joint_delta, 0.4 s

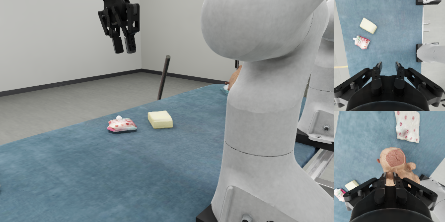R joints 1 -34 -10 -168 -8 135 17, 310 -291 199, 0 0 -100, -89 -45 0, 20. L joints -3 -32 5 -150 -4 113 53, 348 242 298, -9 -11 -99, -99 8 8, 43. Camera -160 654 346, 64 -71 -31, -74 -67 0

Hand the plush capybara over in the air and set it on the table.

R573484502499501487400480 L486542520521476502545499
